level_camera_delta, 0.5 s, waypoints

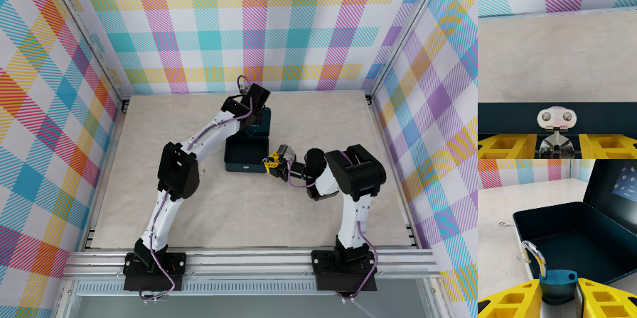R 89 888 513, -88 18 43, 44 -1 90, 24. L 14 796 666, 3 73 68, 100 1 -5, 31. Camera 966, -2 86 51, 100 3 0

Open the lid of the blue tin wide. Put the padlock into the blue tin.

R494477507496498494484 L491477466500500500501
